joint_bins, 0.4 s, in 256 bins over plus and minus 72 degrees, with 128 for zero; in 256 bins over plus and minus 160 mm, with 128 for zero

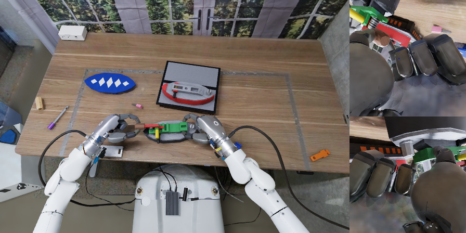R joints -74 -35 -20 -107 -34 14 -7, 437 -41 72, 20 69 -69, -98 13 -16, 37, tips -69 -141 228, -69 -190 229, -31 -144 132, -12 -150 119, 3 -158 114. L joints 77 26 -5 -92 16 -39 -14, 428 148 107, 8 -85 -52, 100 9 1, 23, tips -65 148 220, -65 181 221, -29 146 128, -12 151 120, 5 160 111. Camera 121 -9 855, 42 1 -91, 0 -100 -2

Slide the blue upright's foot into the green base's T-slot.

128 128 128 128 128 128 128 135 126 133 129 126 124 128 128 128 128 128 128 128 128 128 128 128 128 128 128 128 128 128 98 125 124 129 126 132 129 128 128 128 128 128 128 128 128 128
